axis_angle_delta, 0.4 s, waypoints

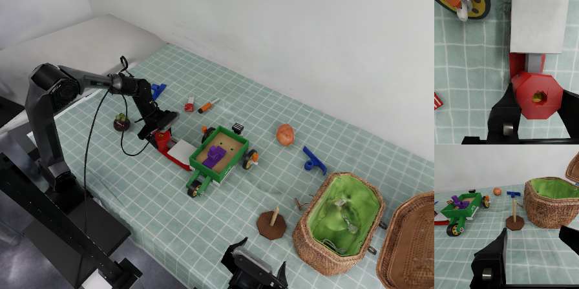R 168 -283 123, 91 9 -40, 6 -100 -7, 99. L 327 226 32, 1 -25 -97, -100 -2 0, 62. Camera -67 -331 826, 49 38 -79, 61 -79 -1

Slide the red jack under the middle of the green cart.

left position: 0.4 -5.3 0.0; rotation: 0.04 -0.67 0.74 0.6; gripper: 5.1
